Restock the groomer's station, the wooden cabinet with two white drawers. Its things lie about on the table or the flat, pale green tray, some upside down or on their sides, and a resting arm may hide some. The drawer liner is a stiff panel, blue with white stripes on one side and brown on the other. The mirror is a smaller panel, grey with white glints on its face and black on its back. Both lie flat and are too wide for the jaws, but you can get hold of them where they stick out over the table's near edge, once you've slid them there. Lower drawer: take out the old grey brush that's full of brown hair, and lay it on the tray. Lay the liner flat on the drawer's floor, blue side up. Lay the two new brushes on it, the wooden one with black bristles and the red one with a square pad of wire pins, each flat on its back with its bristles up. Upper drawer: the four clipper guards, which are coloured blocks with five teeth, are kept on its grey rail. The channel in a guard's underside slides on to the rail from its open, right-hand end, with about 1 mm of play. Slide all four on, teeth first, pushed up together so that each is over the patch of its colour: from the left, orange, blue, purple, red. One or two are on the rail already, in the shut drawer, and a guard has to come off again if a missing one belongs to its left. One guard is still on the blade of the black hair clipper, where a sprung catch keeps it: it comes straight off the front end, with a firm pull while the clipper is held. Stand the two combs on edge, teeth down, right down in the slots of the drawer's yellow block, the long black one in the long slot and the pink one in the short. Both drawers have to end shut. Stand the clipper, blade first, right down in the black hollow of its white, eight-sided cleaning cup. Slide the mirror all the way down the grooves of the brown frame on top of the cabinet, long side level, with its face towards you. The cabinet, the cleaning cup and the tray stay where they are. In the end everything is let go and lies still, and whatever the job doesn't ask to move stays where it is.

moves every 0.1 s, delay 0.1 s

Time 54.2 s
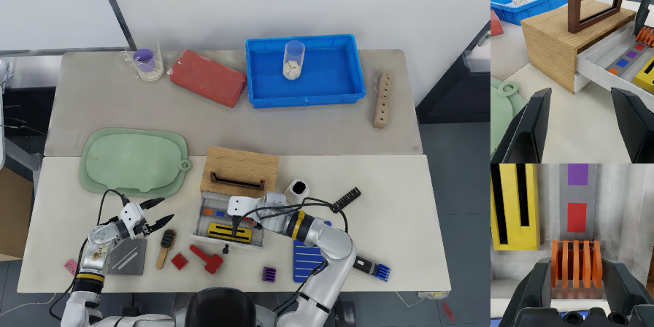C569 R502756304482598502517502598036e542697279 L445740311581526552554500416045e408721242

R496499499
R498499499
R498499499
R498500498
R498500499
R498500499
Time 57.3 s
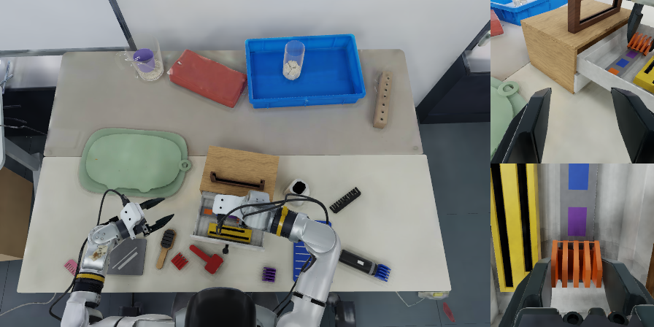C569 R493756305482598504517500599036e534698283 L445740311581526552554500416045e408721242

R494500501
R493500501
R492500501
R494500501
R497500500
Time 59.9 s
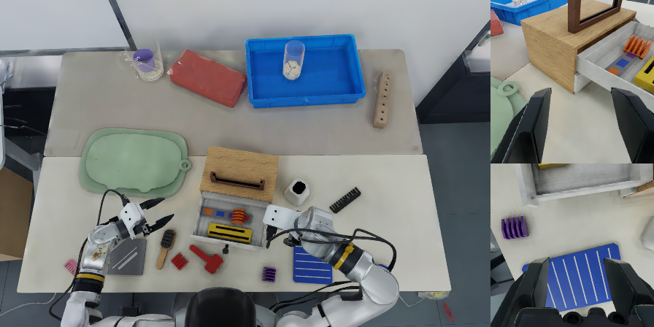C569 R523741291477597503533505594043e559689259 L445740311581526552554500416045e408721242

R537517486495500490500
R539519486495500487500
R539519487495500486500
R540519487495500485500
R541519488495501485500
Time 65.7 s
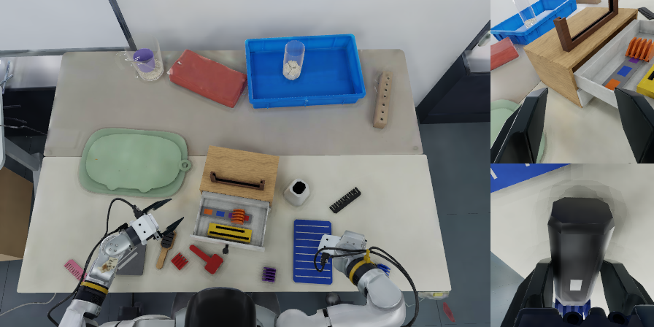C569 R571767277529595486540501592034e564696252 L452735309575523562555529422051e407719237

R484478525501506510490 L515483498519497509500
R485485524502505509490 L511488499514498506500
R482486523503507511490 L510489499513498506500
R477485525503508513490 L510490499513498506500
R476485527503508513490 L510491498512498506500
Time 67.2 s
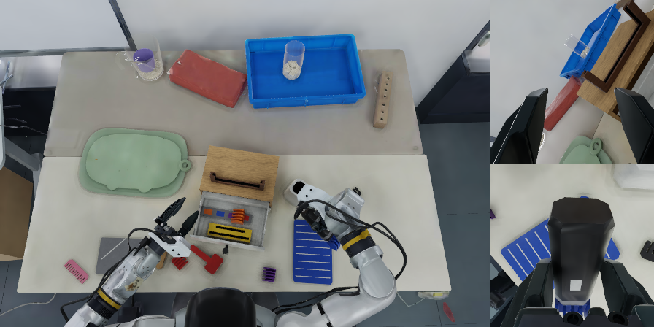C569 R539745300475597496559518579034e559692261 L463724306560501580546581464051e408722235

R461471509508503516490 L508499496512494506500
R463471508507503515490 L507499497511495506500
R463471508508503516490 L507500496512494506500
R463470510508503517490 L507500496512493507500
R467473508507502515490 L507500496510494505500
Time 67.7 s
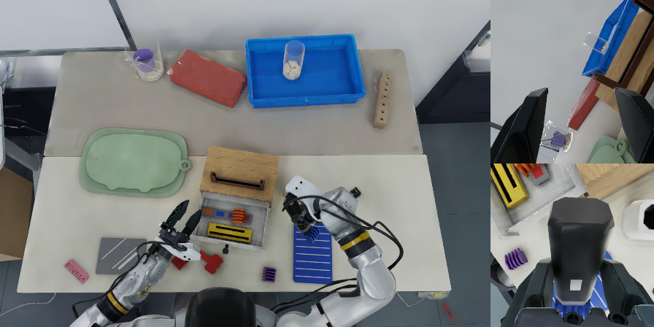C569 R524735303456589507560524577034e558691262 L465723306553492584540590484051e410725235

R467474510507503517490 L507501496511493506500
R466473512508504519490e500509504 L507502496513491508500
R474477510507502516490e501508503 L507502496510494506500
R475476512508503516490 L506502496510493507500
R475474516510505518490 L506503496510491508500e516519496
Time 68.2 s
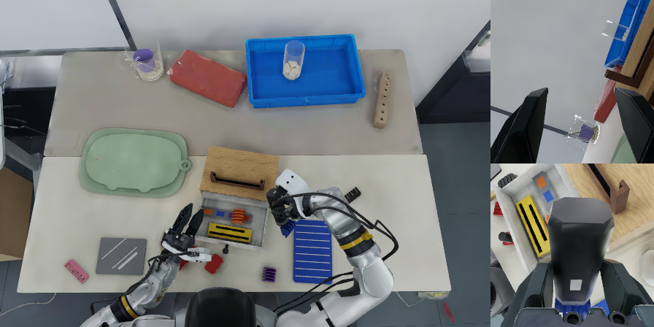C569 R513729306439578514558531576034e558693263 L467724305544483588532595502051e413731235

R471476519509507522490 L505503497508493506500e514517495
R471475520509508524490 L504502497504497503500
R474477521508509524490 L504502497
R476477521507511523490 L504501496
R478478520506512522490 L504501497
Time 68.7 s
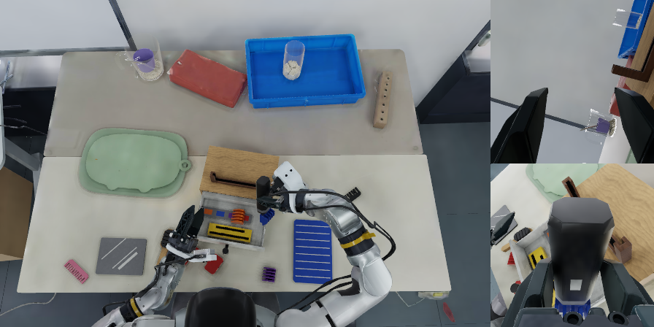C569 R502724314423556530558541571034e559699264 L468724305538478590524596514051e416735234

R479479518506513522490e501524501 L504501497
R481480514505513522490e501528499 L503500497
R482476513506513522490 L502499498
R486472512506515521490 L501499499
R486476509504515521490
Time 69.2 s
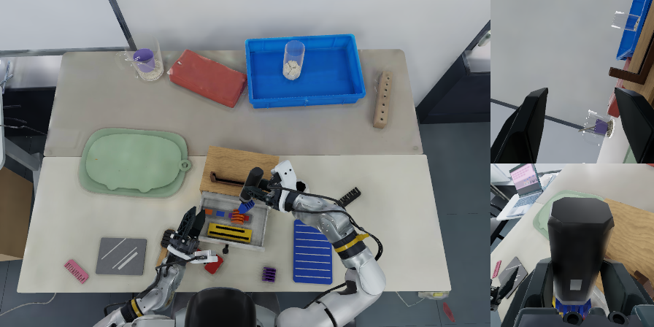C569 R495723321419534548558557558034e558711264 L469725304539478589525596513051e417736234

R489474507504516520490
R492474507504517518490 Le504504496
R492477503502516518490 Le504504495
R495481502501516518490
R494483499500516518490e475535492
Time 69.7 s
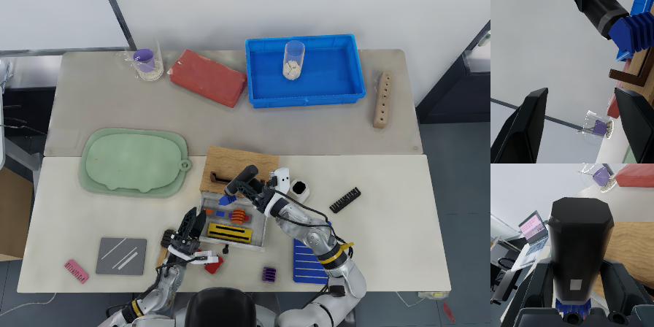C569 R490720323427515566554573543034e552729261 L469725304539477589526596513051e418737233

R494485498499516518490e469537491
R496486497499516516490
R499489497499516515490
R496491494498514515490
R495493492498513514490
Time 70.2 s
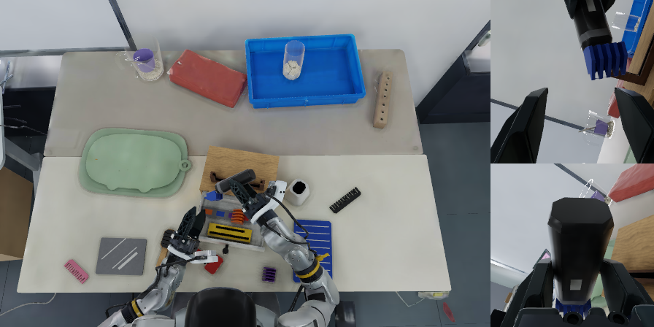C569 R487719323442504581541588525034e540742257 L469725304539478589525596513051e418737233

R496493493499510510490
R496493493499509510490
R495494492499508511490 Le504503496
R495495491499508512490 Le504504495
R496493493501504507490
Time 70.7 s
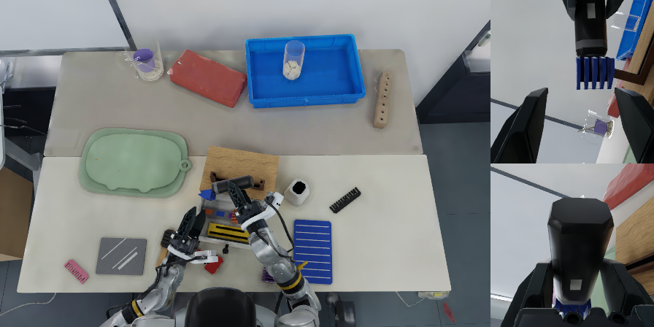C569 R486720322456503590529595511034e531748252 L469725304539478589526596513051e418737232

R497491495503501503490
R497491495503499501490e495501499
R497491495503499500490e495501499
R497491496503499500490
R498491496504499500490
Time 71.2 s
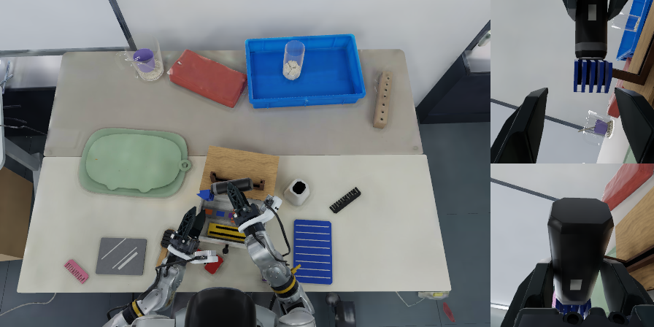C569 R486720321459503591526596509034e527750250 L469725304539478589525596513051e419737232

R497493497503499501490
R498495498
R498498499
R498499499
hold
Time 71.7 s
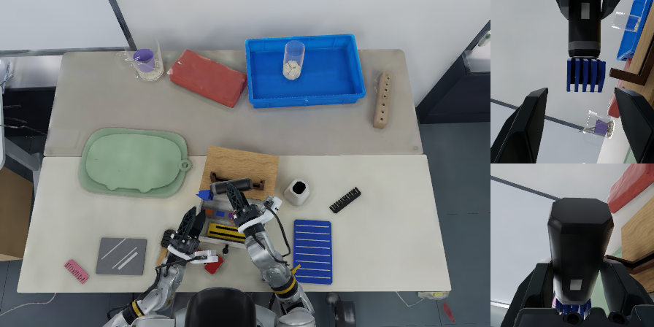C569 R486718320458500591526596512034e527750250 L469725304539478589525596513051e419738232

hold
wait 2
L503500507501500501500
L505499513
L507499515501501502500
L505502509
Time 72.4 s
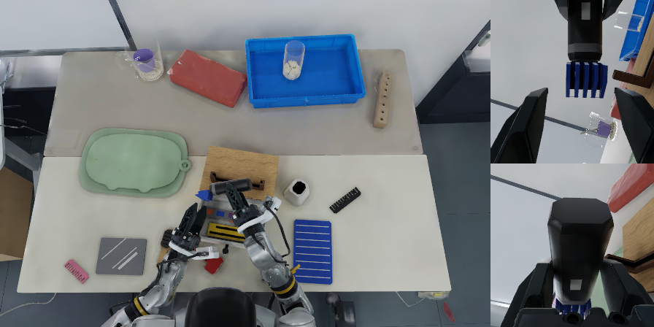C569 R485718320458500591525596512034e527750250 L470724307539476589525596515051e420739234

L504502507
L504500507
L505498508
L505499508
L505499508
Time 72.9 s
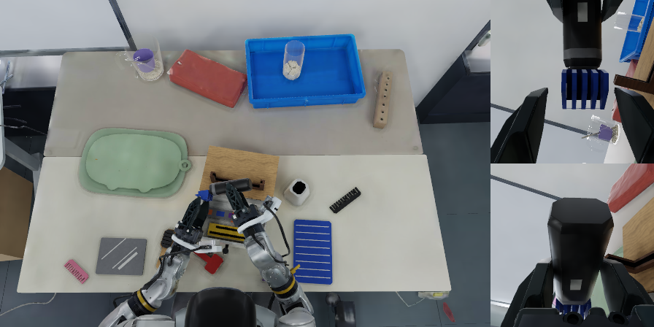C569 R485718320458500591525596512034e527750250 L471724310540477589523596515051e421740238

L504500508
L503500506
L502500503
L502500501
hold
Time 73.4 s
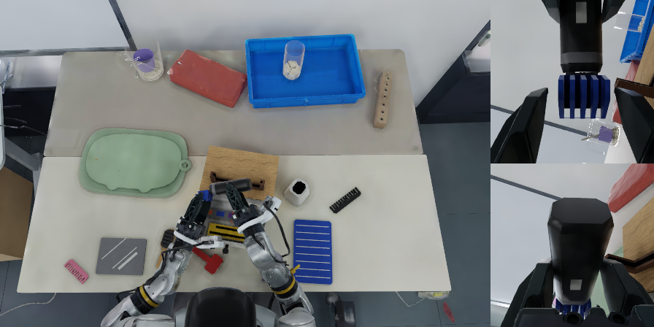C569 R485718320458500591525596512034e527750250 L472724312540477589523596515051e422740241

hold
hold
L501500501500500499460
L500500500500500500460
L500500500500500500463
L500500500500500500465
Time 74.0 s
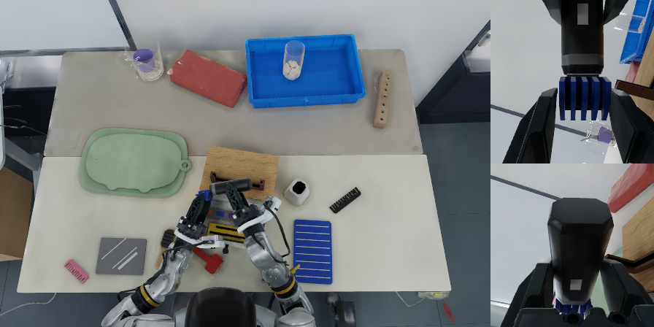C569 R485718320458500591526596512034e527750250 L473723313540477589523596514036e423741241

R501500500 L500500500500500500465
R501499500 L500500500500500500465
R505498500500501500490 L500500500500499500490
R509496500500502501490 L500500500499498501490
R513495500501503501490 L499500500499497501490
R515493500501504502490 L498500500499496501490
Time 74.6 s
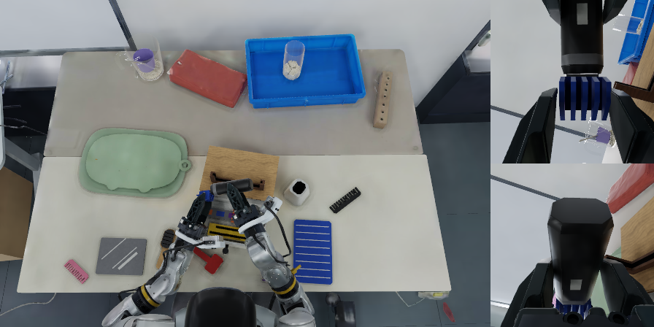C569 R486718320458500591526596512034e528750250 L474723312540478589524596513036e423741241

R518492501501505502490 L497501501499495501490
R520491502501506502490 L495502502499494501490
R522491503502507502490 L493504503498493502490
R521491502502506502490 L494504503498494502490
R516493500501504502490 L499503500498497501490
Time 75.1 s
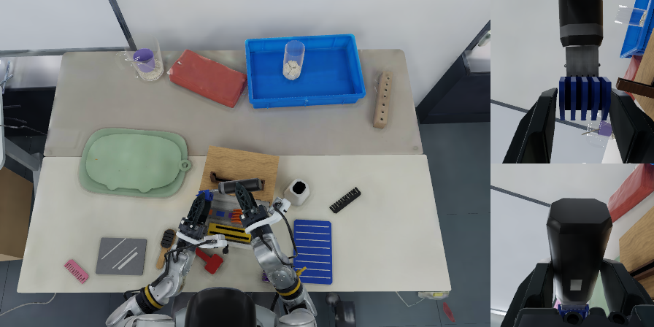C569 R492716320463498593525596512034e529749249 L473723313535479591522597514036e425742241

R512495500 L501499498500498501490
R511497500499503501490 L500498498
R510498501 L500498499500498500490
R510497500500503500490 L500498499500498500490
R509499501
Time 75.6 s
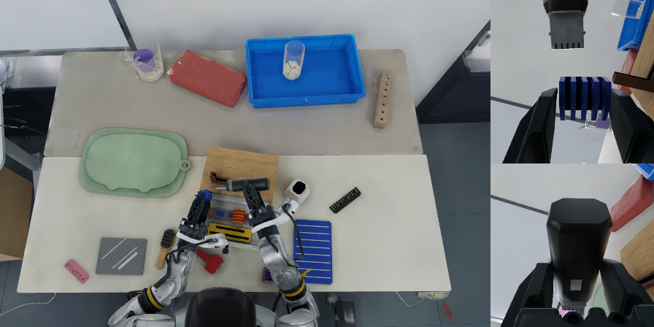C569 R497713320467496594524596512034e531749249 L472724313532482593520597512036e426743241

R506499500
R504501501
R503501500
R503502501
R503502501
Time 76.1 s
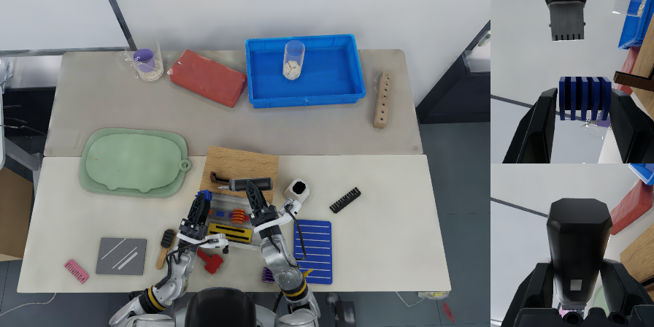C569 R498712320468496595525596513034e531749249 L473724313531481593520597513036e426743241

R502502501
R502501500
R501501500
hold
hold
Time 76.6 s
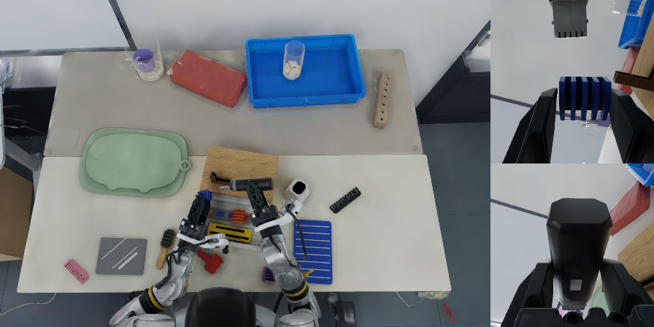C569 R499713320468497595525596512034e532749249 L472724313531481593520597513036e426743241

hold
R511497509504498495490 L507504500494502501490
R523495519507497489490 L513509499488505502490
R524495521507497489490 L514508499488505502490
R528493519507496490490 L514509499487506502490
R532491517507495488490 L515510499485507502490
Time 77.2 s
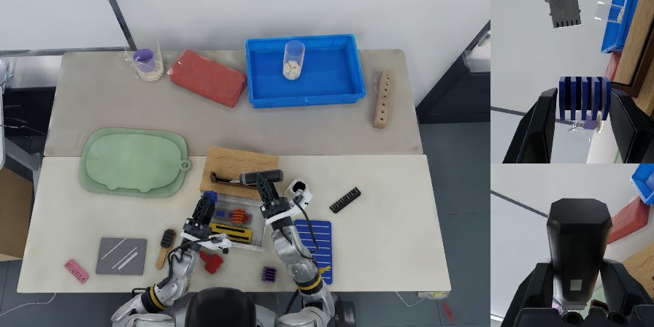C569 R505712325465494593535592519034e541745251 L476726313536494593518598500036e427743243

R530491514507497489490 L513508499487506501490
R532490509507496489490e518486500 L515511498484507501490
R537491506509496486490e518486497 L517513497482508502490
R531493504507498489490 L513509498486506501490
R527499502506497488490 L513510497485506502490e511502512
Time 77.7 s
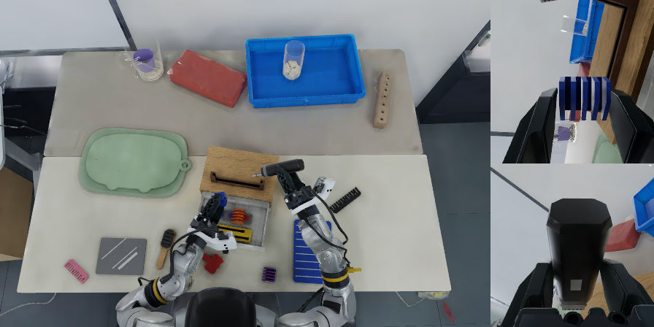C569 R517710329457493590551580531034e551738251 L482729312545515588514596477036e429743250

R527504500507495486490 L515510496482507502490e514501516
R530511501507495481490 L517508496480507503490
R526514501507494481490e510490496 L515509496479507504490
R519516502507494480490e506492499 L515511494478507504490
R517518502506494480490 L515511492477507504490
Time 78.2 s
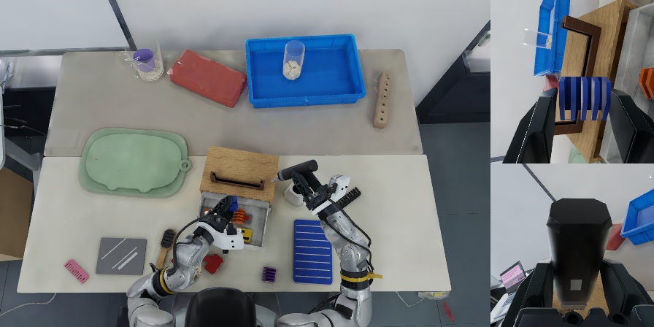C569 R525715328446497584564563544034e557732249 L489732310553538576507587451036e435742258

R514517502506493479490 L515509492477506504490
R511517503505492479490 L515508492476505504490
R509514504505492479490 L515508491476505505490
R508513504505492480490 L515508491476505505490
R508512504505492480490 L515508492476505505490
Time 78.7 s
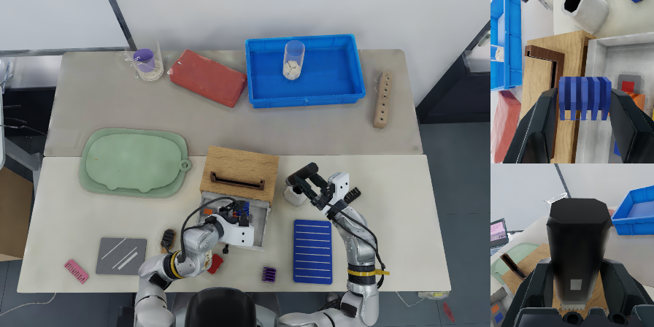C569 R528725328435510575572539557034e559728250 L497734307556563554496567426036e442736270

R508511504505492480490 L514508493475504504490e510474523
R507509504505492479490 L512507495476503504490e507474521
R507509503505492479490 L510509495475503504490
R507508503505492480490 L509511496475503504490
R507507504505492480490 L508509499475503503490
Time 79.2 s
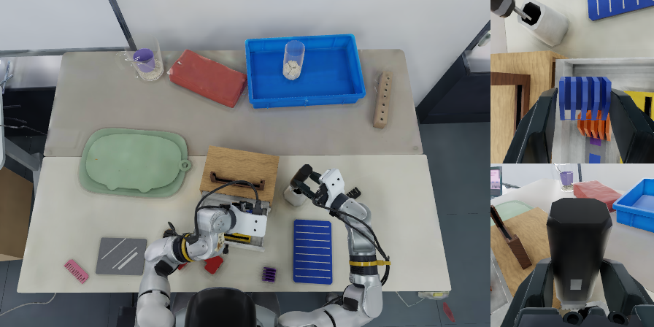C569 R528731328429527565570514570034e560723254 L503737304554580525487538408036e448727278

R507502504504496487490 L505508502476503503490
R508499503502499493490 L504508502477502503490
R507495503 L502504502484501501490
R507492504502502499490 L501502502491501500490
R507491504503502500490 L502502501495501499490e496490504
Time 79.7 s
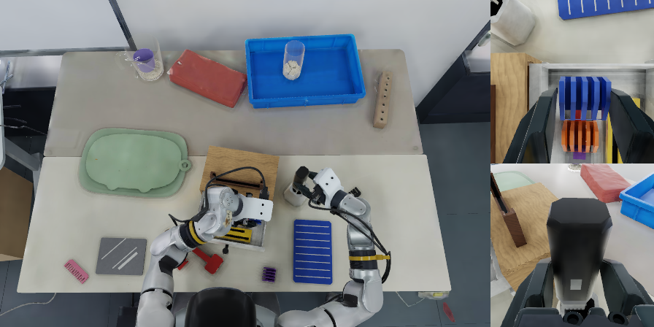C569 R528735328429536560565503576034e560721256 L505742305550587498483508402036e451722281

R507492504503503500490 L502502502496501499490e495489505
R506492503503502500490 L502504501495501499490
R503494502 L502505501495500499490
R502497501 L501501503
R501498501 L501498501e498494502
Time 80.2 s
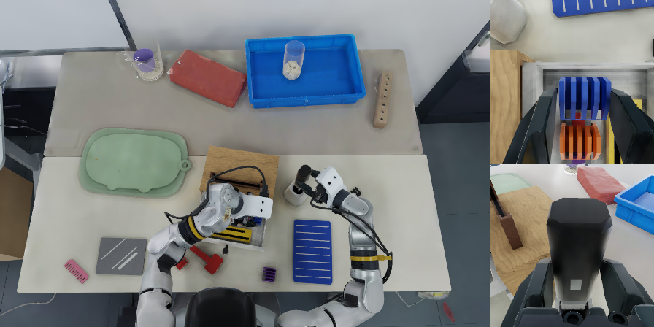C569 R529733329430535562566502575034e560721256 L505745305549587493482502402036e450721282

L501497501
L501496500
L502494502
L501494503
L500495503
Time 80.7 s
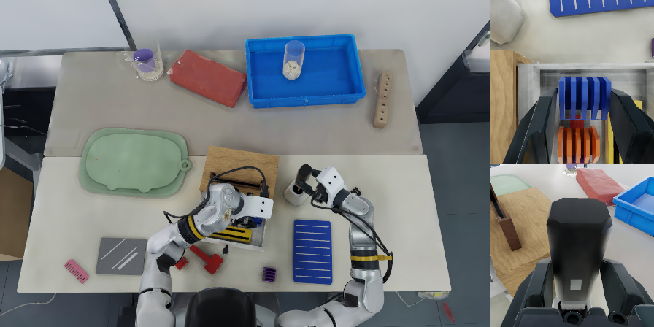C569 R530733329430535562567501575034e560721256 L505746305549587492482501402036e450720282

L500497502
L500497502
L500498501
hold
hold
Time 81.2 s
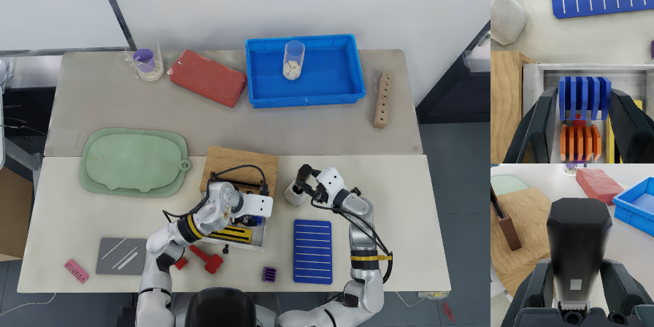C569 R530733329430535562567501575034e560721256 L505745306550586492482501402036e450720282

hold
L502505500
L503509500
L503514500
L502515499
L501514498e496501500
L501510498e496497501
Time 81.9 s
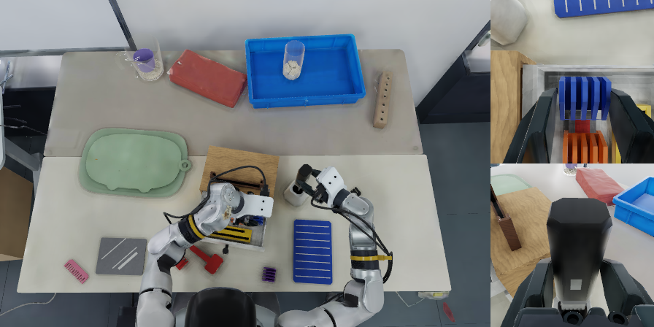C569 R530733329430535562567501575034e560721256 L506748306551586493483502401036e450721282

L501510496
L501510497
L500511498
L499511498
L500509498
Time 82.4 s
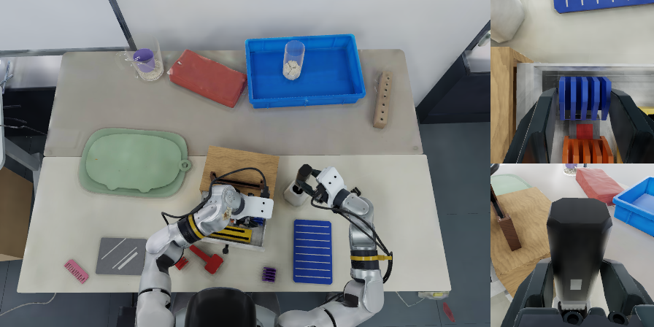C569 R530733329430535562567501575034e560721256 L506751306551586493483502402036e449721282

L500506498
L500504497
L500504497
L500504497
L500504498
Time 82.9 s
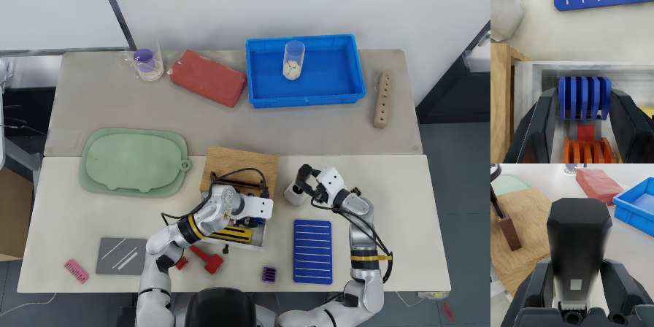C569 R530733329430535562567501575034e560721256 L506752306551586493483502402036e449721281

L500503498
L500502499
hold
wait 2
L500500500500500500514
L500500500500500500505
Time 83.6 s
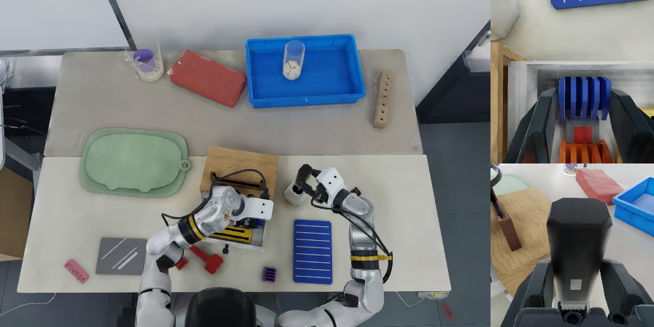C569 R530733329430535562567501575034e560721256 L506753306550586492482501402036e449722281

hold
hold
hold
hold
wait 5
L500500500500499500460
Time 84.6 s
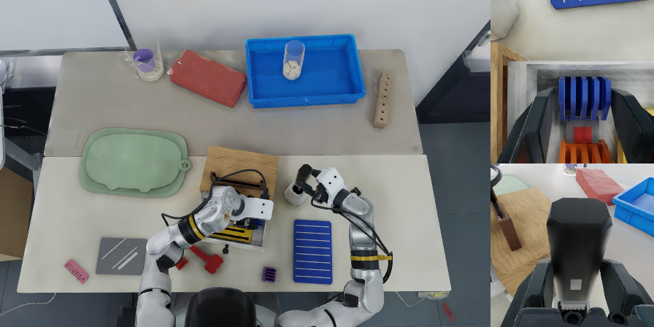C569 R530733329430535562567501575034e560721256 L506753306550586492482501402041e449722281

L500500500500500500460
L499500500500500500465
L497500501500501500465
L498499501500500500465
L498500501
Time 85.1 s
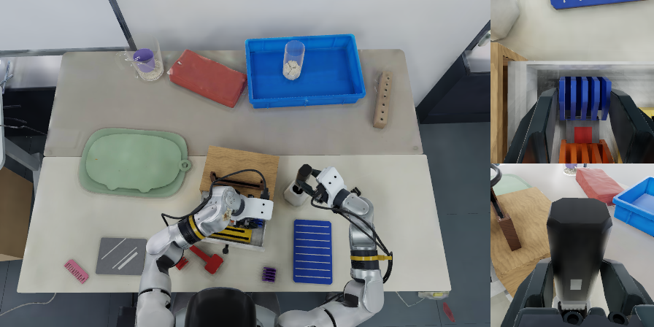C569 R530733329430535562567501575034e560721256 L506753306550586492482501402036e449722281

L498500501
hold
hold
hold
hold
